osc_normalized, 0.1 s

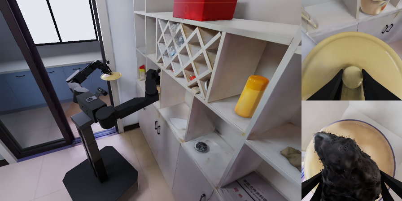R 761 -77 -248, 50 10 -86, 19 -98 -1, 85. L 540 403 -218, 53 -55 -64, -72 -70 0, 32. Base. Camera -229 -948 440, 59 57 -56, 69 -72 0

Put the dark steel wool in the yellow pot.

[0.013, 0.005, -0.039, 0.000, 0.000, 0.000, 0.10, 0.000, 0.000, 0.000, 0.000, 0.000, 0.000, 0.76, 0.000, 0.000, 0.000]
